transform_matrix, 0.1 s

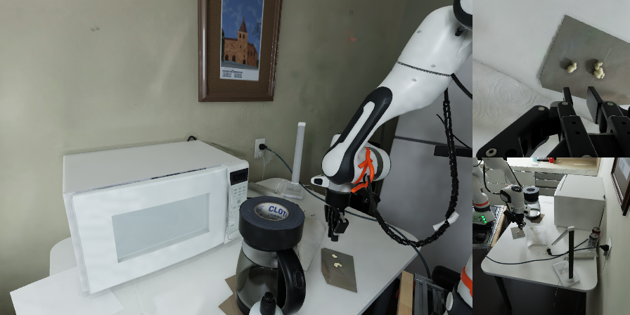R 322 -188 81, -8 8 -99, -60 79 11, 23. Camera 191 545 551, 58 -76 -30, -79 -61 4
matrix: -0.798 -0.597 -0.080 0.322 -0.602 0.795 0.078 -0.188 0.017 0.110 -0.994 0.081; gripper: 0.023

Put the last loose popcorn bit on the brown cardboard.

matrix: -0.843 -0.535 -0.060 0.354 -0.538 0.839 0.083 -0.231 0.006 0.102 -0.995 0.075; gripper: 0.022
